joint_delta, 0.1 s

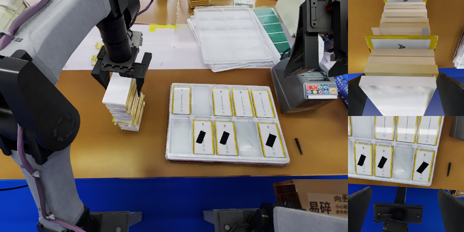R joints -10 86 111 -87 -6 -9, 277 -266 308, 47 3 -88, 2 -100 -2, 87. L joints -15 124 122 -91 -1 -6, 353 135 151, -4 4 -100, -15 -99 -3, 87. Camera 54 -1 551, 46 -1 -89, -2 -100 0

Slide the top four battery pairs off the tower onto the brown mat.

L503475476513512503500
